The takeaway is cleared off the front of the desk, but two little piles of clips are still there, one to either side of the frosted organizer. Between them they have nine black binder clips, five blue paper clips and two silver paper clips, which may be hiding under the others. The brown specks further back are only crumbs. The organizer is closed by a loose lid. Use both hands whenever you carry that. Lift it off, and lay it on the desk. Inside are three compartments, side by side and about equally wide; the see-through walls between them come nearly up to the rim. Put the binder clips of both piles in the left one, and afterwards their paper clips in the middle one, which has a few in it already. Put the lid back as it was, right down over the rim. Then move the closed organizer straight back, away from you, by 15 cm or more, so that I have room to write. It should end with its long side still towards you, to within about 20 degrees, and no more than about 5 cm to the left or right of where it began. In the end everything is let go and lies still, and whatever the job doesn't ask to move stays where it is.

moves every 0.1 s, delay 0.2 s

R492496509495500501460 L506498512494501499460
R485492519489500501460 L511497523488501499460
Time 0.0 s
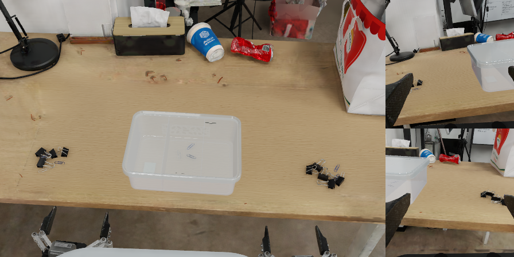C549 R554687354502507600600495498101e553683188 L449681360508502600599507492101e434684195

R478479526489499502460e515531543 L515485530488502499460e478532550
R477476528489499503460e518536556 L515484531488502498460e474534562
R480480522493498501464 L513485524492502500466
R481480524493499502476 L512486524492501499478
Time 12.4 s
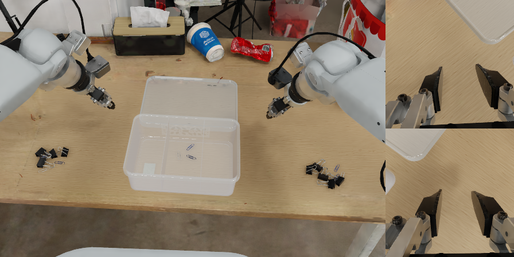C549 R557693432482591538583493555036e594597320 L448694442525589537575506434038e406602329

R527502480494484490500 L476498486496516508500
R527504480494484491500 L478499486496515508500
R523504480494484492500 L478500485496516508500
R522504480495484492500 L480501486496516508500
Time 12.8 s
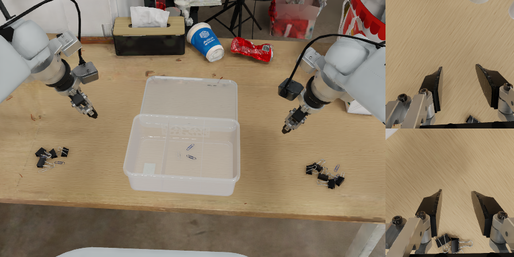C549 R566695422485596523566492575036e590590320 L438695435521595525556509418038e410598329

R521504480495483492500 L479502486496516508500
R521505478494483492500e491493501 L480503485495516508500
R520505479494484493500 L480504484495516508500
R514501489496491495500 L488501492498509505500
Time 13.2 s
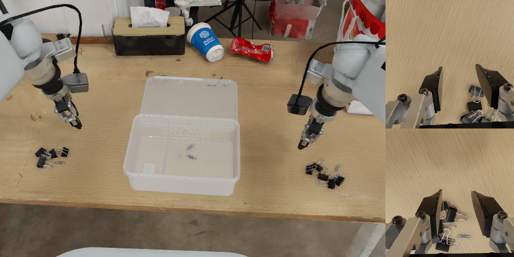C549 R574699412491599511544494589036e587589320 L430697427515598513533508406038e412598330

R511501490497492496500 L489501493498508504500
R511502489497490495500 L489501491498510504500
R512503487496491496500 L489501492498509504500
R507500493498494497500 L493500494498506503500
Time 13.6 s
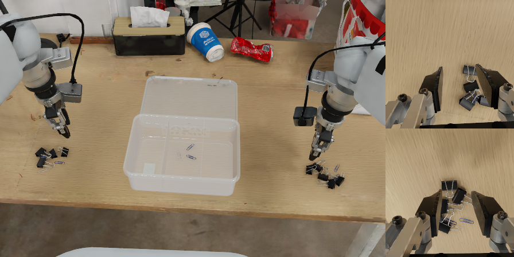C549 R579701405497600503529498596036e585587321 L424699422508599507517505402038e414598331

R503499499 L494499496499506502500
R500498501 L494499497499506502500
R499498502 L494499496499505502500
R500498502 L495499497499505502500
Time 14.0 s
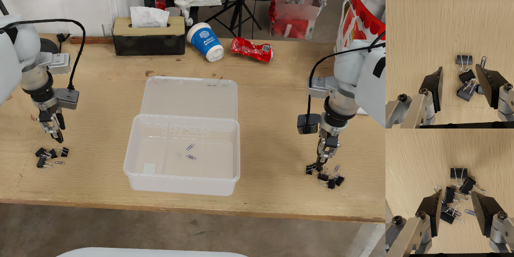C549 R582702402501600499522500597036e584587321 L421700419505600503507503400038e415598331

R500498502 L496499496499505502500
R500498501 L495499497499504502500
L496499497499504502500
L498498500500503501500
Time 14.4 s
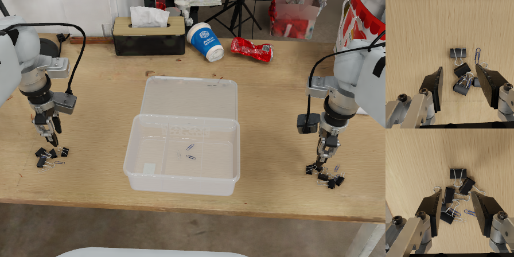C549 R582701402501600500522500598036e584587321 L418701417501600500500500400038e415598331

L500497501
L500497502
L500497502
L500496502
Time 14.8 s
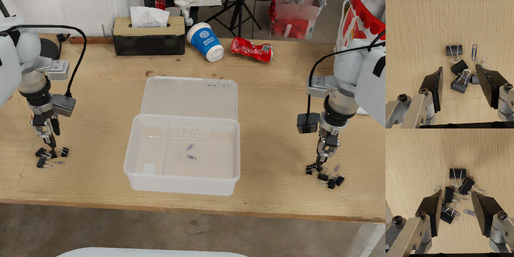C549 R582701402501600500522500598036e584586321 L417702416500600499497499400038e415598331

L500497502
L500497502
L500498501
L500498501
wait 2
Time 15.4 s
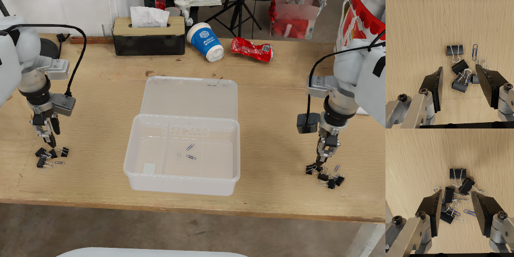C549 R582701402501600500522500598036e584587321 L417701416500600500497500400038e415598331

hold
R496508502500499501500 L504509501500499500500
R492517503 L508518502
R491523502500499500500 L509524501500498500500
R491523502 L508524501
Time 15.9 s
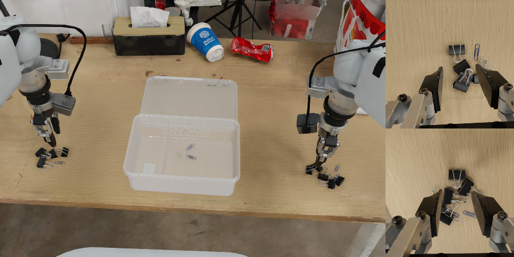C549 R581703403500600500521500598036e584588321 L418702417500600500498500400038e415598332

R494519502 L505521500
R497517501 L504519499
R498512501 L501512500
R497509500 L502508500
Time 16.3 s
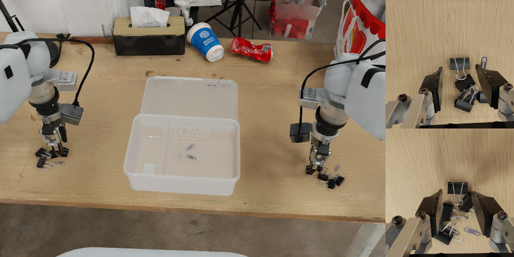C549 R579711403501600500521499598036e583592324 L420711417500600501499501400038e417603333

R497504501500499500463 L502504501500500500463
R497502501500499500463 L502503500500500500463
R498500501500500500474e502504500 L502502500500500500474
R498500501500500500477e503504500 L502501500499500500478
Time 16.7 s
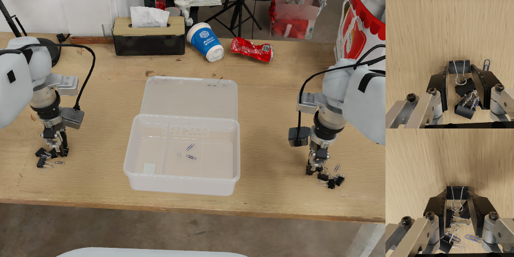C549 R579714403501600500520500598025e583594324 L420713417500600501499501400025e417605333

R498501500499500501477 L502501500499500500478
R499501500499500501477 L502501501500500500478
R499493501 L501494500
R499485500 L501486499
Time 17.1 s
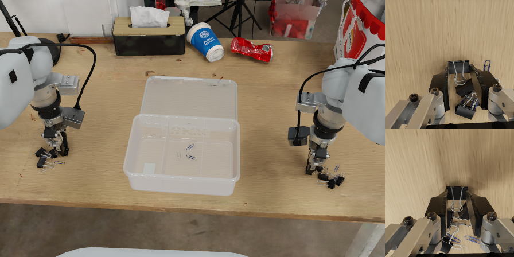C549 R579714403500600500520500598024e584594324 L420713417500600500499500400024e417605334

R500472501 L500472500
R501465500 L498463501
R502476501 L498475501
R501491500 L497491501
